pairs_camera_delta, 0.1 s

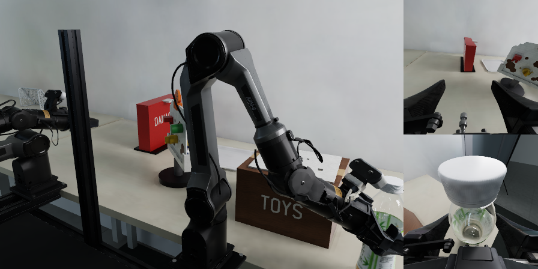R 343 179 634, 86 45 25, 11 32 -94, 99. L -382 -43 1110, 58 0 81, 81 11 -58, 100. Camera 491, 0 -95 -31

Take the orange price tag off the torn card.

R: position x=-1 y=+2 z=+0 rotation rx=-0.2 ry=-0.2 rz=+0.7 grip=+1
